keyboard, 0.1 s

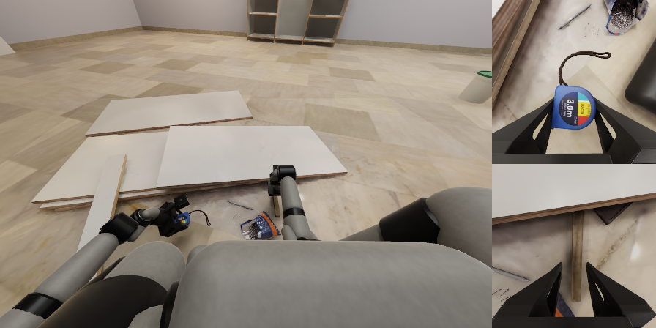R 160 672 452, 0 95 31, 100 0 0, 41. L -245 618 277, 42 87 27, 53 0 -85, 60. Base. Camera 738, 1 72 69, 100 -2 0

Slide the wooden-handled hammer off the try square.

R> d2 f16 s5 k1 z8 L> x41
